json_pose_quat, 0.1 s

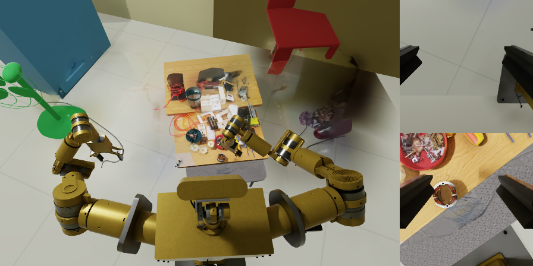R 437 -156 122, 23 -14 -96, -57 -82 -2, 74. L 345 488 289, -2 1 -100, 0 -100 -1, 91. Camera -156 23 1404, 50 0 -87, -4 -100 -2
{"right": {"position": [0.437, -0.156, 0.122], "rotation": [0.032, 0.946, -0.296, 0.129], "gripper": 0.074}, "left": {"position": [0.345, 0.488, 0.289], "rotation": [0.004, -1.000, 0.000, 0.012], "gripper": 0.091}}

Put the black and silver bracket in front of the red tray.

{"right": {"position": [0.437, -0.148, 0.111], "rotation": [0.025, 0.949, -0.292, 0.119], "gripper": 0.075}, "left": {"rotation": [0.005, -1.000, 0.000, 0.013]}}
